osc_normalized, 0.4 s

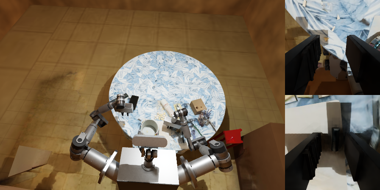R 331 -198 21, 0 0 -100, -27 -96 0, 33. L 377 202 168, -1 -1 -100, -4 -100 1, 35. Camera -123 20 1351, 51 3 -86, 6 -100 -1

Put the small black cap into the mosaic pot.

[0.004, -0.001, -0.024, 0.000, 0.000, 0.000, 0.12, 0.000, 0.000, 0.000, 0.000, 0.000, 0.000, 0.05]
